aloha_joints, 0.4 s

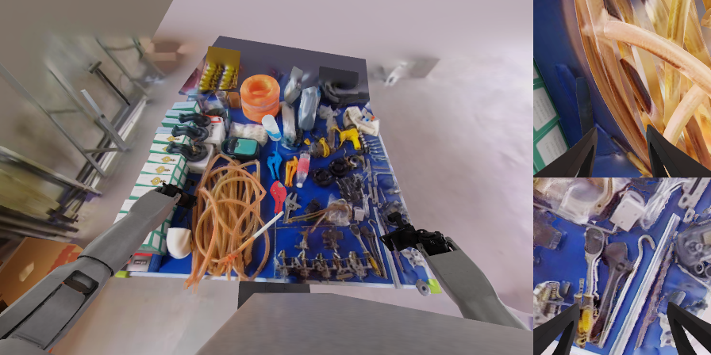R joints 33 -39 -9 100 -6 -44 26, 337 -486 182, 35 2 -94, 37 -92 12, 83. L joints 11 49 -36 -72 37 49 14, 510 444 124, 20 -6 -98, -34 -94 -2, 47. Torso joints -38. Base. Head 0 60. Camera 162 60 997, 50 0 -87, 0 -100 0
[0.193, 0.848, -0.632, -1.257, 0.641, 0.852, 0.237, 0.52, 0.579, -0.675, -0.158, 1.748, -0.104, -0.766, 0.461, 0.93, -0.038, 0.000, 0.000, 0.000, 0.000, 1.055]

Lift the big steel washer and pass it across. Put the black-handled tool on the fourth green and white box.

[0.266, 0.907, -0.733, -1.152, 0.687, 0.807, 0.252, 0.51, 0.724, -0.822, -0.183, 1.670, -0.113, -0.673, 0.571, 0.87, -0.038, 0.000, 0.000, 0.002, 0.000, 1.055]
